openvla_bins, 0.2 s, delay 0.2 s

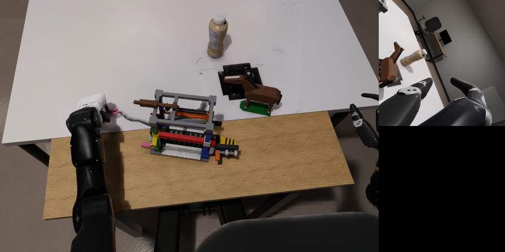R 381 -57 649, -59 -72 37, 36 -64 -67, 26, tips -1 92 171, -1 139 178, -14 100 120, -32 100 120, -50 102 118. L -265 -42 947, 24 35 91, -38 -83 41, 15, tips -1 103 162, -4 138 173, 7 102 116, 26 106 115, 44 111 111. Camera 872, 0 -45 -90

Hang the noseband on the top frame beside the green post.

128 128 128 128 128 128 73 128 128 128 128 128 128 128 128 128 128 128 128 128 128 128 134 125 121 129 139 124 0 128 128 128 128 128 128 128 128 128 128 128 128 128 128 128
